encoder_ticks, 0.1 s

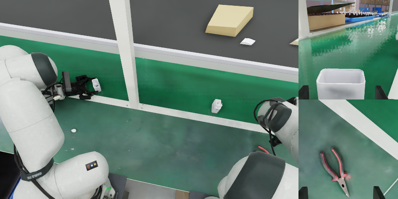R joints -61 -22 35 -160 4 146 -68, 330 -481 174, 0 -19 -98, 59 -79 16, 89. L joints 36 51 10 -109 -77 91 160, 511 418 24, 49 -85 -21, -87 -50 1, 89. Camera 5 15 950, 46 9 -89, 20 -98 0
1349,1795,2444,233,2093,3708,1274,89,2460,2629,2157,813,1176,3083,3872,89

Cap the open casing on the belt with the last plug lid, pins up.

1349,1795,2444,233,2093,3708,1274,89,2470,2614,2169,809,1193,3070,3858,89
